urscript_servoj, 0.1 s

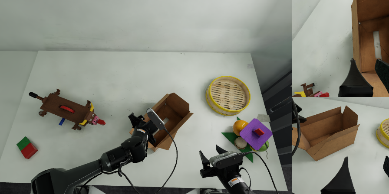R joints -1 27 -39 19 57 -23, 166 -243 254, 77 26 -59, 32 -95 0, 60. L joints -62 94 -79 40 59 -26, 294 -1 207, 65 -10 -76, -62 -64 -45, 37. Camera 62 -21 943, 42 2 -91, 2 -100 -2
servoj([-0.0207, 0.4666, -0.6873, 0.3360, 0.9889, -0.4027]) # right
rq_move(102) # right
servoj([-1.0888, 1.6374, -1.3810, 0.6981, 1.0242, -0.4453]) # left
rq_move(160) # left

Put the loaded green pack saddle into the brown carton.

rq_move(101) # right
servoj([-1.0853, 1.6353, -1.3926, 0.7050, 1.0242, -0.4487]) # left
rq_move(163) # left
